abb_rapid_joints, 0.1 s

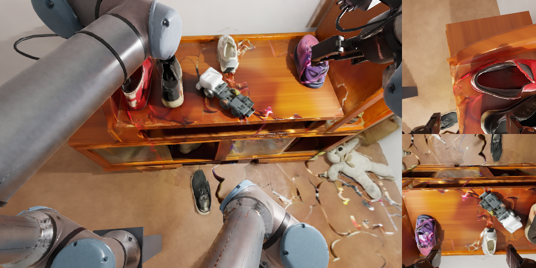R joints 44 -126 110 -95 -70 -40, 378 -319 1081, 48 0 -88, 2 100 1, 87. L joints 61 -88 97 -96 -81 73, 512 167 930, 3 15 -99, 98 -20 0, 87. Camera 66 -3 1420, 41 -5 -91, -7 -100 2
T_ROB_R: MoveAbsJ [43.9,-125.7,110.3,-94.9,-70.2,-40.3], vmax, fine, tool0;
T_ROB_R: g_MoveTo 87.3;
T_ROB_L: MoveAbsJ [61.0,-88.4,97.1,-96.5,-81.0,73.1], vmax, fine, tool0;
T_ROB_L: g_MoveTo 86.6;

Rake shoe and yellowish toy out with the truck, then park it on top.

T_ROB_L: MoveAbsJ [70.6,-99.1,101.9,-91.0,-83.8,72.2], vmax, fine, tool0;
T_ROB_L: g_MoveTo 87.6;
